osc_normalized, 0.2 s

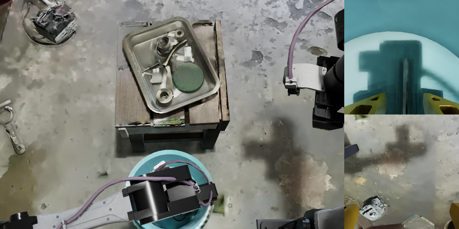R 285 -329 493, -1 -1 -100, 98 -21 -1, 91. L 158 7 26, 36 25 -90, 58 -82 0, 33. Camera 16 -4 1201, 32 0 -95, -1 -100 0

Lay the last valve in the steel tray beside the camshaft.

[0.000, 0.000, 0.000, 0.000, 0.000, 0.000, -0.94, 0.001, -0.002, -0.023, 0.000, 0.000, 0.000, 0.29]
